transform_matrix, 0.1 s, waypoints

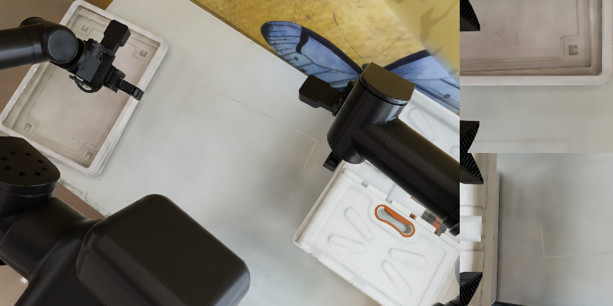R 440 -148 304, -4 -13 -99, 100 -2 -4, 105. L 301 446 128, 12 0 -99, 11 -99 1, 105. Camera 147 -29 1157, 16 10 -98, 55 -83 0
right matrix: 0.010 0.999 -0.045 0.440 0.992 -0.015 -0.125 -0.148 -0.126 -0.043 -0.991 0.304; gripper: 0.105
left matrix: 0.986 0.112 0.123 0.301 0.112 -0.994 0.004 0.446 0.123 0.009 -0.992 0.128; gripper: 0.105

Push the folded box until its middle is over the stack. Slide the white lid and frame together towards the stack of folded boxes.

right matrix: 0.011 0.999 -0.032 0.440 0.988 -0.016 -0.156 -0.148 -0.157 -0.030 -0.987 0.300
left matrix: 0.986 0.111 0.123 0.298 0.110 -0.994 0.014 0.449 0.124 0.000 -0.992 0.124
